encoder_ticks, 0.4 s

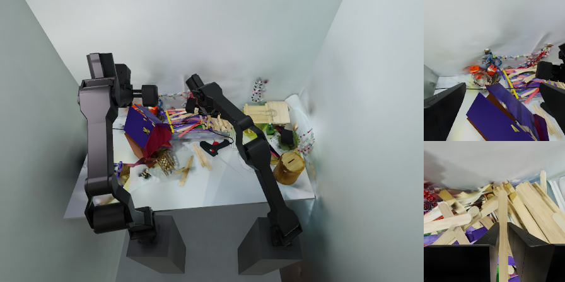R joints 34 139 131 -61 20 42, 492 26 95, 46 -10 -88, -21 -98 0, 8. L joints 11 76 92 -58 9 7, 351 270 339, 75 -2 -66, -1 -100 2, 86. Camera -178 23 863, 56 -1 -83, 1 -100 2
2431,3634,3540,1351,2271,2529,8,2172,2912,3097,1387,2156,2124,86

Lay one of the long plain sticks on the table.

2418,3598,3483,1402,2235,2436,2,2172,2912,3097,1387,2156,2124,86
